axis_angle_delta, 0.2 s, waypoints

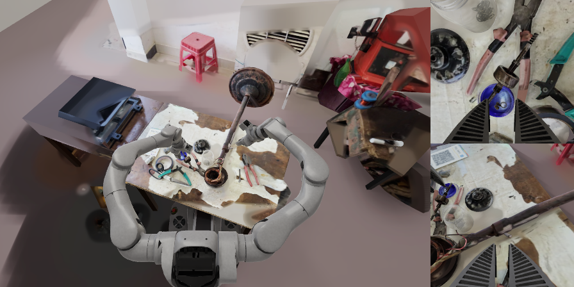R 637 -207 200, 33 33 -88, 71 -71 0, 21. L 630 157 58, 18 0 -98, -90 40 -16, 44. Camera -118 -42 1335, 55 -2 -84, 0 -100 2

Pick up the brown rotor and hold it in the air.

right position: 0.0 0.0 0.0; rotation: -0.18 -0.96 -0.21 0.1; gripper: 2.2
left position: -0.3 -0.8 0.6; rotation: 0.28 0.07 -0.96 9.5; gripper: 5.2
